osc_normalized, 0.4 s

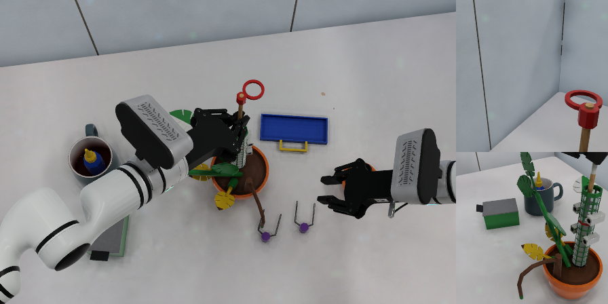R 352 -164 149, 23 70 -67, 94 -33 -2, 27. L 446 -35 247, 54 -73 -42, -80 -60 0, 5. Camera 102 23 1030, 35 -4 -94, -11 -99 0

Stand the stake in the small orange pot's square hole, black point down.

[-0.038, 0.098, 0.097, 0.205, -0.007, 0.252, 0.14, -0.020, -0.024, 0.329, 0.010, -0.003, -0.018, 1.00]
